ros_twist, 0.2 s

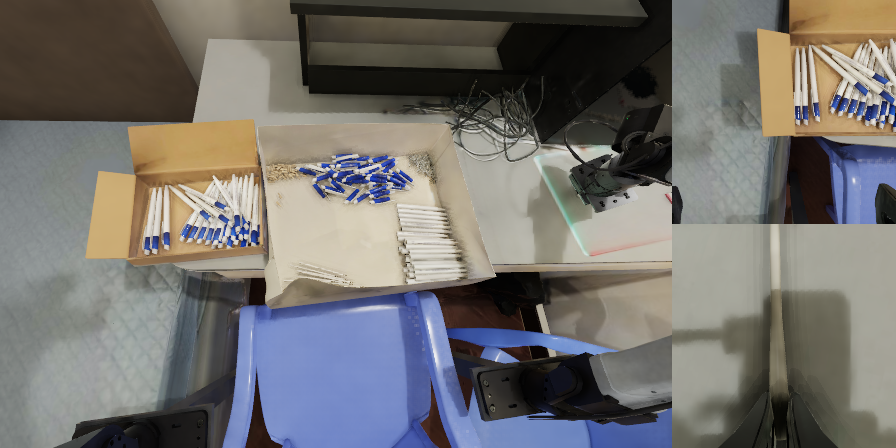R 360 -584 14, 15 -51 -85, -98 -20 -5, 10. L 277 384 296, 45 0 -89, 2 -100 1, 98. Camera 153 35 530, 33 -8 -94, -11 -99 5

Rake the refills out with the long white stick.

right_twist: {linear: {x: -0.005, y: 0.035, z: -0.019}, angular: {x: 0.08, y: 0.12, z: -0.07}}
right_gripper: {position: 0.006}
left_twist: {linear: {x: 0.000, y: 0.000, z: 0.000}, angular: {x: 0.00, y: 0.00, z: 0.00}}
left_gripper: {position: 0.098}
